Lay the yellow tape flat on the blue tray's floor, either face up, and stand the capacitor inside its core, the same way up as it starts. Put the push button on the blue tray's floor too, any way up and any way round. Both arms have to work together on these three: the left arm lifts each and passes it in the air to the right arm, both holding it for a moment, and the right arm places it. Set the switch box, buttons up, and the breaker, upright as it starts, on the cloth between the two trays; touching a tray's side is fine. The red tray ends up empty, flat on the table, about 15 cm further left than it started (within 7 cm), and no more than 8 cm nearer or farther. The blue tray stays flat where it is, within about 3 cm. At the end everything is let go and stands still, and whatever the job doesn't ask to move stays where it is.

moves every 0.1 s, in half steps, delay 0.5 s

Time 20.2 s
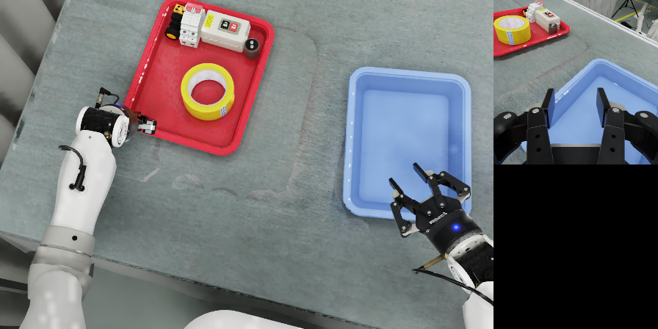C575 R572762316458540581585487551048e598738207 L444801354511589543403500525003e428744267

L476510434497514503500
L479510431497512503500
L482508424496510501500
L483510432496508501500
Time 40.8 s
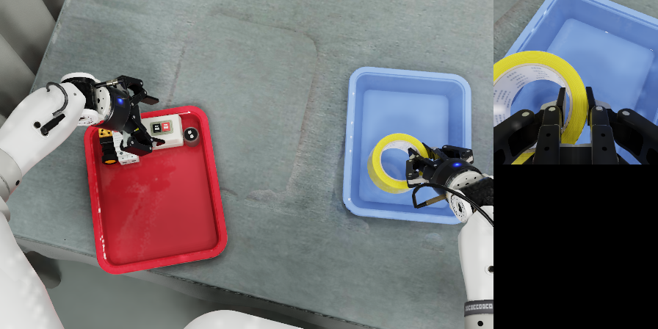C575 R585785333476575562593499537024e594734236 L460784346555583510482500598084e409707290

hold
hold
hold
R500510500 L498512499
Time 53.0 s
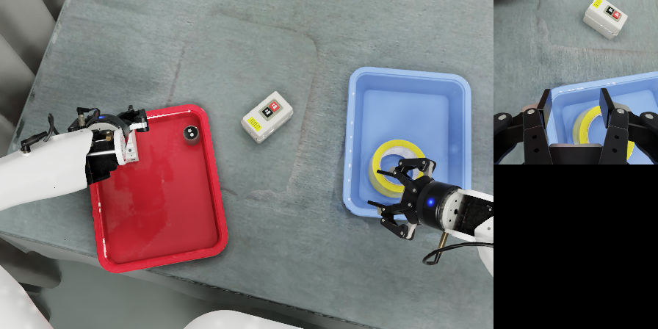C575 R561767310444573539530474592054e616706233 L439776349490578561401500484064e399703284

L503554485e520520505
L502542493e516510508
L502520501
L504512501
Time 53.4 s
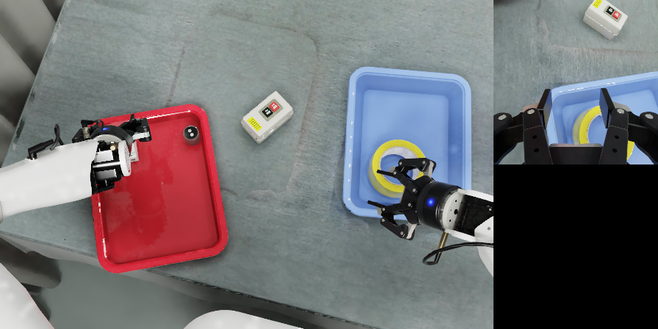C575 R561767310444573539530474592054e616706233 L439783346488578562402500482064e400707283

L502508500500500500460
L501506498500500500460
L501504498500500500460
L501504498500500500463
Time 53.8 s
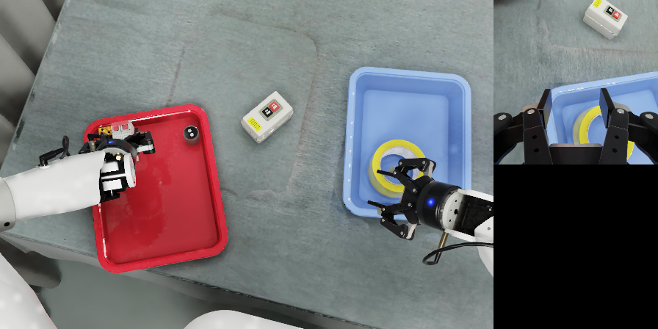C575 R561767310444573539530474592054e616706233 L439793343488579561402499481064e402711283

L501504498500500500463
L501504498500500500463
L501490498
L501476498
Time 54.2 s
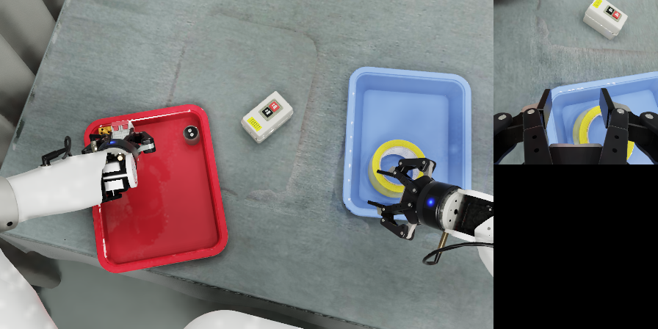C575 R561767310444573539530474592054e616706233 L439794344488578561402500481039e403712283

L500450502e488462509
L499432506e484450510
L501438512
L500454508
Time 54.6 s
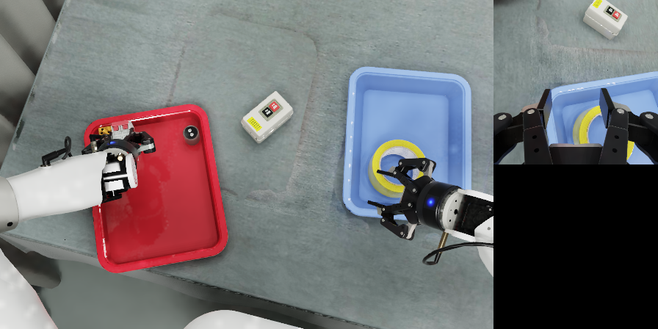C575 R561767310444573539530474592054e616706233 L439794343488578561402499481039e403711283

L500478502
L499490504
hold
hold
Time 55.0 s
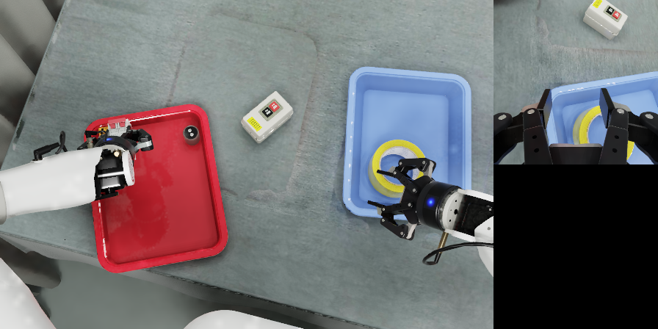C575 R561767310444573539530474592054e616706233 L439784343488579561402499481039e401705284

hold
L514494507
L526490512500504500490
L548484529502510500490
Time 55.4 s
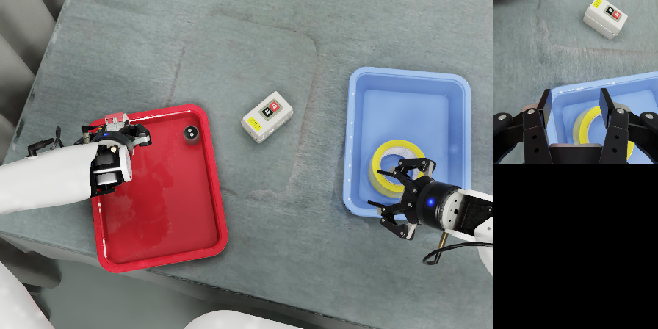C575 R561767310444573539530474592054e616706233 L439780343488578561402499481039e400702285

L560486535502512500490
L557488529502510500490
L557492531500510500490e546482536
L562496534500510500490e555480540
L570490541504512499490
L545496526502508500490
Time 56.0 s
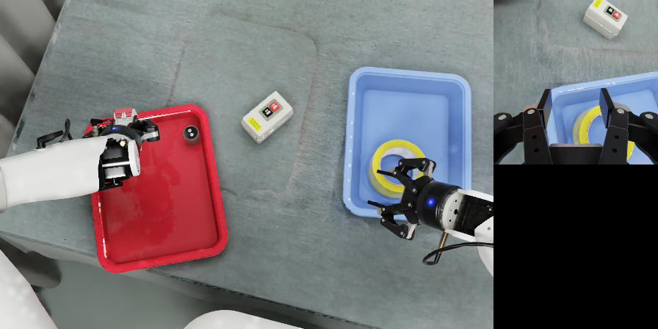C575 R561767310444573539530474592054e616706233 L445779346490579561401499485039e403701289

L545500524500508500490
L557502531500510500490
L573498536502514500490e569486529
L547500524502510500490e550482521
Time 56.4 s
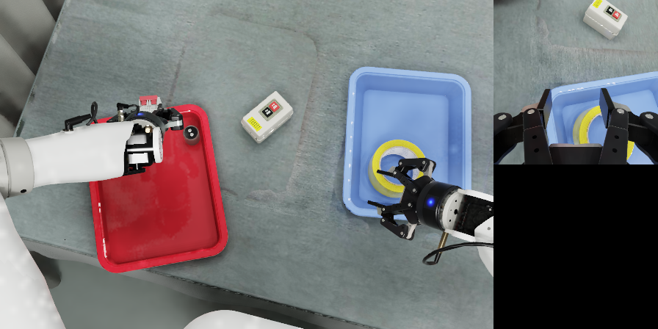C575 R561767310444573539530474592054e616706233 L457778352494579561400499492039e413699295

L548496527502508500490
L556502534502510500490
L572504534502514500490
L544504522500508502490
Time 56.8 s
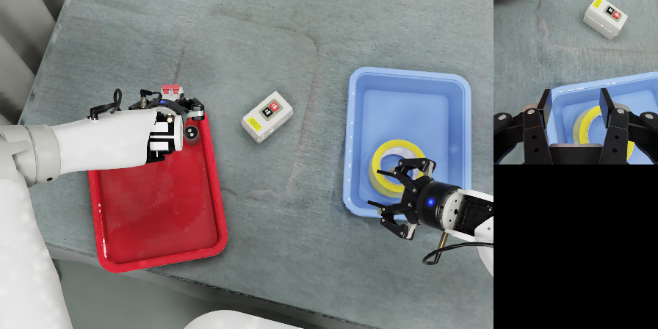C575 R561767310444573539530474592054e616706233 L467778358498579561400499498039e422698299

L544510522502506500490
L552522528502508500490
L559528523500512500490
L542536512498508500490
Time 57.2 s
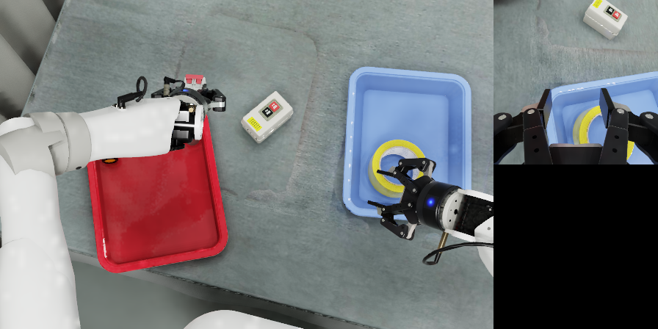C575 R561767310444573539530474592054e616706233 L478779363503579562400500505039e433697303

L527538510
L519538504500504502490
L516532500
L508528498
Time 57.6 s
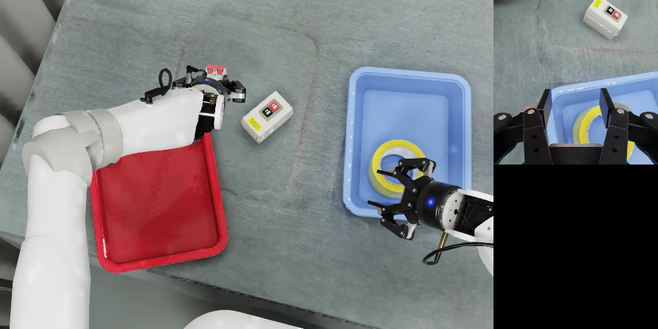C575 R561767310444573539530474592054e616706233 L488781369507578562401500511039e444700304

L503522497
L501520498
L501518498
L503518497
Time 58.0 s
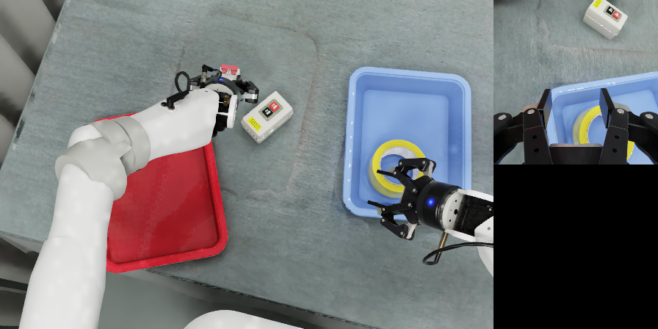C575 R561767310444573539530474592054e616706233 L493788372508578562401500514039e452705302

L501514498
L501512498
L501512498
L503510497498502500519
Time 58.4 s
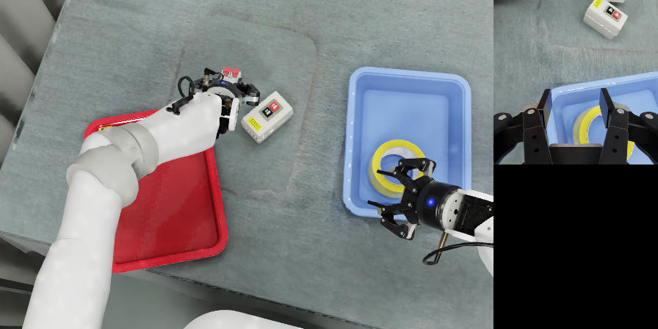C575 R561767310444573539530474592054e616706233 L493791372508578562401499514039e455709300

L503506497498502500519
L502502500500500500516
hold
hold
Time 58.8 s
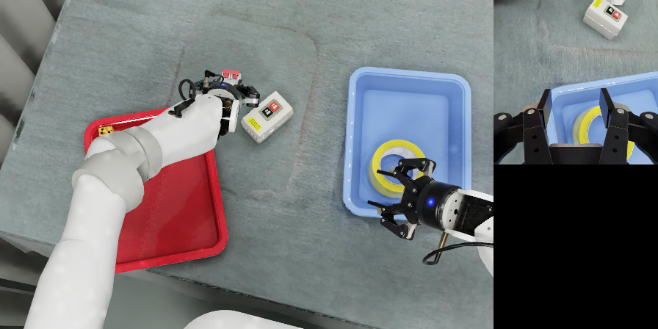C575 R561767310444573539530474592054e616706233 L493794372508578562401499514039e456710300

hold
hold
L501502498
L500502498
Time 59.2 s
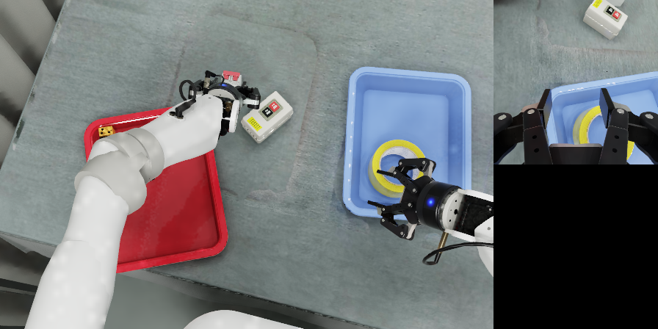C575 R561767310444573539530474592054e616706233 L494794372509578561401499515056e457711299

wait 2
L500490498
L500476498
L490452500
L479438497500496500500
L456448490500492498500
L442462483500492498500
L449480484498494500500
L451488483498492500490
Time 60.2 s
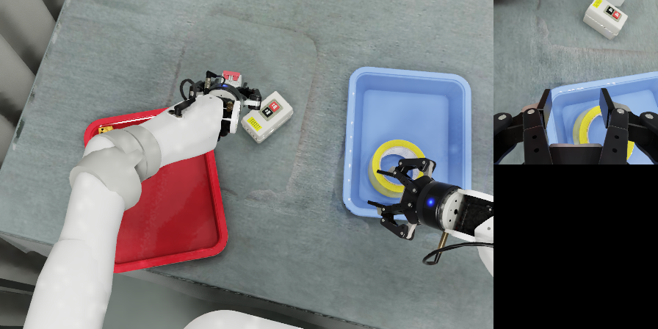C575 R561767310444573539530474592054e616706233 L494792370509579561401499515057e454708300

L442494475498490499490
L430498474498490500494
L455498486498494500500
L457500484498494499500
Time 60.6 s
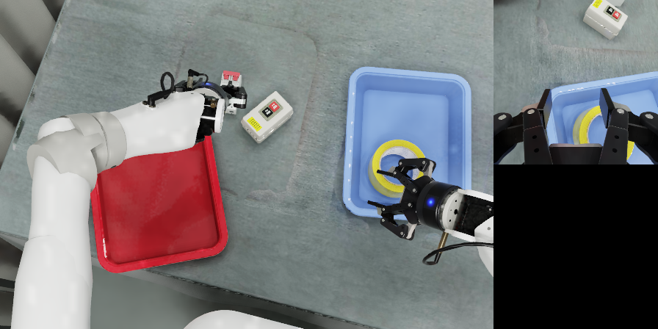C575 R561767310444573539529474592054e616706233 L485783367506579560401499511057e442700303

L444500474498492499500
L427500472496488501500
L458502481496492501500
L458502481498494500500
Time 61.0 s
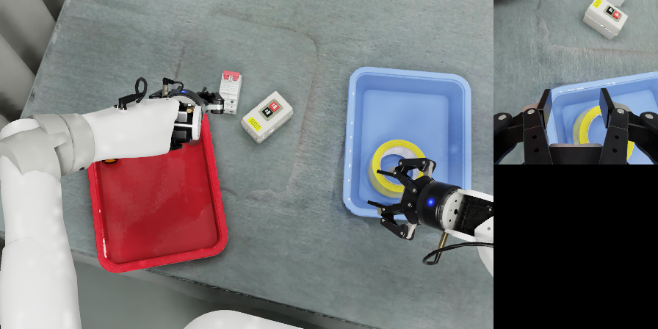C575 R561767310444573539529474592054e616706233 L474783363502580560400499505048e431698302

L446500472498492499500
L426504468496488501500
L456502482498494500500
L458502479498494499500
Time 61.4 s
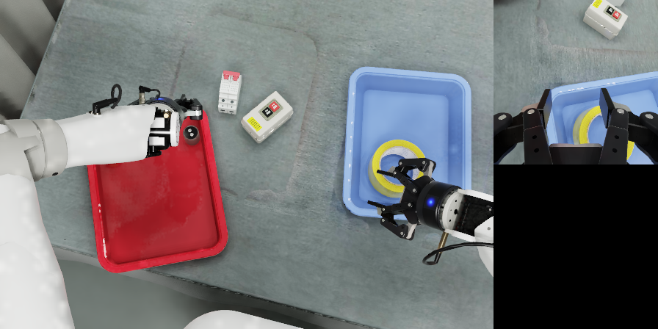C575 R561767310444573539529474592054e616706233 L464782358499581558400499499048e422697300

L444502472496492499500e465480484
L431504471496490501500e463478482
L460496487
L468496487500494498500
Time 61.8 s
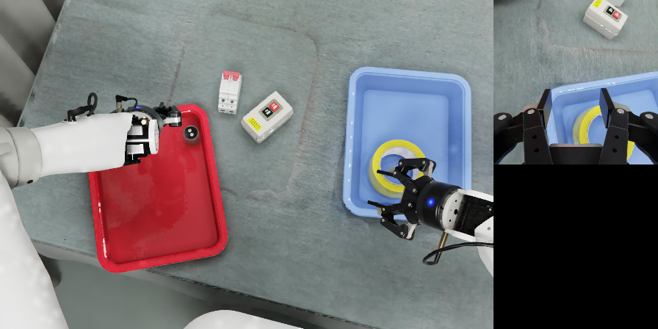C575 R561767310444573539529474592054e616706233 L453783353496582557400499494048e414695297

L468498485498494499500
L464498486
L472498488500496500500
L477498491
